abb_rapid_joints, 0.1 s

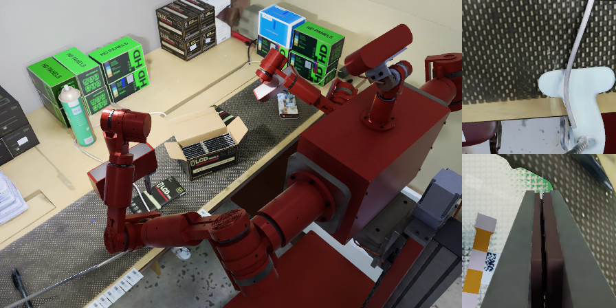R joints 156 -105 -111 -53 -39 116 23, 518 -334 67, 23 -70 -67, -43 -69 58, 0. L joints -139 -71 116 -113 -54 140 -52, 404 411 129, 4 -1 -100, 1 -100 1, 94. Camera -249 627 977, 52 -45 -72, -66 -75 0
T_ROB_R: MoveAbsJ [156.2,-104.8,-110.5,-52.8,-39.3,116.4,22.9], vmax, fine, tool0;
T_ROB_R: g_MoveTo 0.0;
T_ROB_L: MoveAbsJ [-138.9,-70.6,115.5,-112.8,-54.3,139.9,-52.3], vmax, fine, tool0;
T_ROB_L: g_MoveTo 94.0;

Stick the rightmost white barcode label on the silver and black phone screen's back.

T_ROB_R: MoveAbsJ [156.3,-105.0,-110.3,-51.3,-40.7,116.9,24.1], vmax, fine, tool0;
T_ROB_L: MoveAbsJ [-138.8,-70.8,115.7,-112.8,-54.2,139.8,-52.5], vmax, fine, tool0;
